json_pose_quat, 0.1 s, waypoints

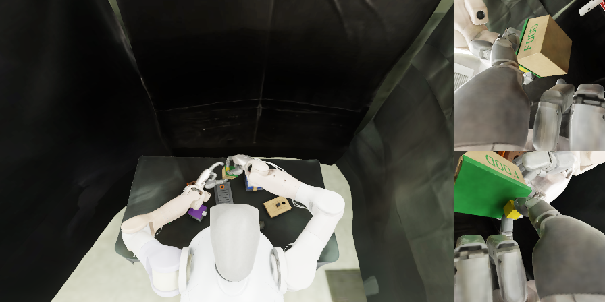R 505 12 253, 1 57 -82, -100 1 0, 13, tips -41 -86 196, -40 -106 195, -22 -78 97, -3 -80 91, 16 -85 80. L 501 32 208, 20 -98 -7, 98 20 0, 81, tips -56 53 198, -56 150 198, -25 78 97, -3 80 93, 15 86 83. Camera -113 10 1352, 56 0 -83, 0 -100 -1
{"right": {"position": [0.505, 0.012, 0.253], "rotation": [0.213, -0.671, 0.678, 0.211], "gripper": 0.013, "thumb": [-0.041, -0.086, 0.196], "index": [-0.040, -0.106, 0.195], "middle": [-0.022, -0.078, 0.097], "ring": [-0.003, -0.080, 0.091], "little": [0.016, -0.085, 0.080]}, "left": {"position": [0.501, 0.032, 0.208], "rotation": [0.526, 0.465, 0.567, -0.431], "gripper": 0.081, "thumb": [-0.056, 0.053, 0.198], "index": [-0.056, 0.150, 0.198], "middle": [-0.025, 0.078, 0.097], "ring": [-0.003, 0.080, 0.093], "little": [0.015, 0.086, 0.083]}}

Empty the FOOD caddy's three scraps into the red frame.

{"right": {"rotation": [0.213, -0.670, 0.679, 0.211], "gripper": 0.000}, "left": {"position": [0.501, 0.028, 0.206], "rotation": [0.526, 0.466, 0.562, -0.436], "gripper": 0.080}}
